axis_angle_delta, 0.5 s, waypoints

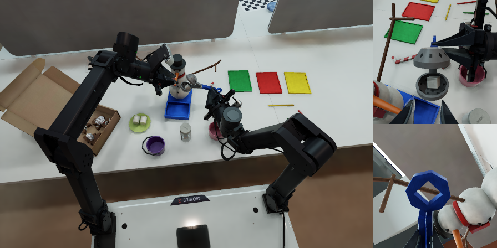R 406 -132 171, 99 16 -1, -10 55 -83, 11. L 395 8 267, 14 -81 -58, -99 -17 1, 25. Camera -101 5 824, 49 -3 -87, -11 -99 -2

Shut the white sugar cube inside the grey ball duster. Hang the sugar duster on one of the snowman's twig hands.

right position: 0.0 0.0 0.0; rotation: 0.11 -0.85 0.51 0.4; gripper: 0.0
left position: -0.4 0.5 0.6; rotation: -0.62 -0.30 -0.73 0.9; gripper: 2.5
